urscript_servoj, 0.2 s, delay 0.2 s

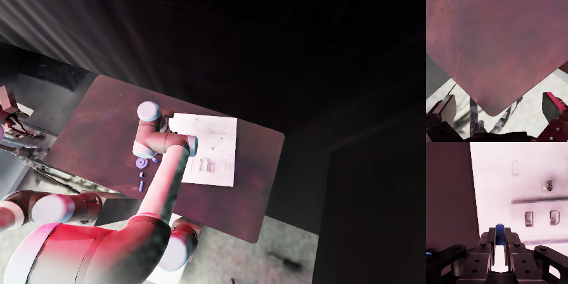R joints -169 -82 119 -127 -90 3, 437 -28 95, -1 0 -100, 14 -99 0, 9. L joints -169 -117 116 -90 -90 53, 271 440 298, 0 0 -100, -67 -75 0, 85. Camera 216 -334 976, 29 9 -95, 30 -96 0
servoj([-2.9467, -1.4228, 2.0809, -2.2236, -1.5724, 0.0578]) # right
rq_move(229) # right
servoj([-2.9489, -2.0379, 2.0301, -1.5664, -1.5692, 0.9222]) # left
rq_move(0) # left

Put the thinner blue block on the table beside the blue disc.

servoj([-2.8245, -1.6507, 2.3213, -2.2419, -1.5677, 0.1267]) # right
rq_move(254) # right
